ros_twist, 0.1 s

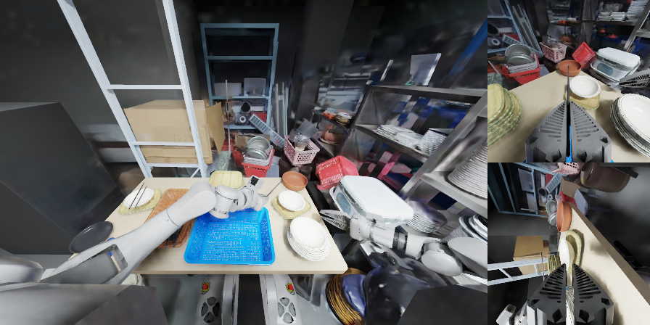R 317 -374 94, 69 63 -35, -27 -23 -94, 14. L 370 -86 152, 59 -52 -62, -65 -76 1, 5. Base. Camera -114 24 683, 84 0 -55, 0 -100 0

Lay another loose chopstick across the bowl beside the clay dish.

right_twist: {linear: {x: 0.000, y: 0.000, z: 0.000}, angular: {x: 0.00, y: 0.00, z: 0.00}}
right_gripper: {position: 0.016}
left_twist: {linear: {x: 0.005, y: -0.094, z: -0.027}, angular: {x: 0.02, y: 0.02, z: -0.16}}
left_gripper: {position: 0.000}
cmd_vel: {linear: {x: 0.000, y: 0.000}, angular: {z: 0.00}}
